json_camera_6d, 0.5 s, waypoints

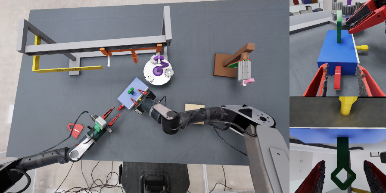R -42 -6 636, -58 -41 70, -63 77 -7, 45. L -141 78 650, 65 -70 30, 75 64 -13, 36. Camera 717, -7 -15 -99
{"right": {"position": [-0.042, -0.006, 0.636], "rotation": [0.517, 0.482, 0.707, -0.631, 0.773, -0.066], "gripper": 0.045}, "left": {"position": [-0.141, 0.078, 0.650], "rotation": [0.105, -0.310, -0.945, 0.754, 0.644, -0.127], "gripper": 0.036}}

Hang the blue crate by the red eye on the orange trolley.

{"right": {"position": [-0.066, -0.026, 0.662], "rotation": [0.535, 0.511, 0.673, -0.657, 0.753, -0.049], "gripper": 0.047}, "left": {"position": [-0.141, 0.078, 0.650], "rotation": [0.106, -0.309, -0.945, 0.755, 0.644, -0.126], "gripper": 0.036}}
